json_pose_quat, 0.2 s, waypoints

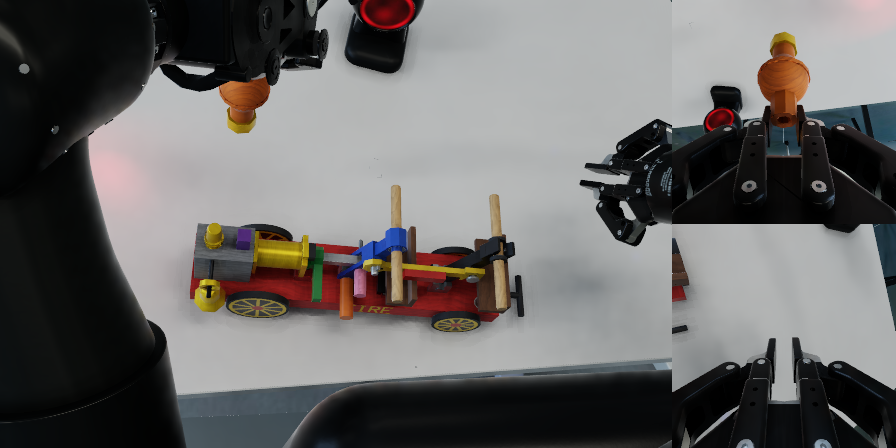R 382 -253 167, 53 19 -83, 83 -32 46, 17. L 464 141 264, 47 -8 -88, 17 99 0, 24. Camera 3 197 883, 41 -18 -89, -9 -98 16
{"right": {"position": [0.382, -0.253, 0.167], "rotation": [0.088, 0.763, 0.576, 0.279], "gripper": 0.017}, "left": {"position": [0.464, 0.141, 0.264], "rotation": [0.245, 0.084, 0.966, -0.019], "gripper": 0.024}}

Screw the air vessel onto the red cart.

{"right": {"position": [0.356, -0.233, 0.147], "rotation": [0.023, 0.760, 0.614, 0.211], "gripper": 0.022}, "left": {"position": [0.413, 0.153, 0.296], "rotation": [0.252, 0.072, 0.965, -0.015], "gripper": 0.000}}
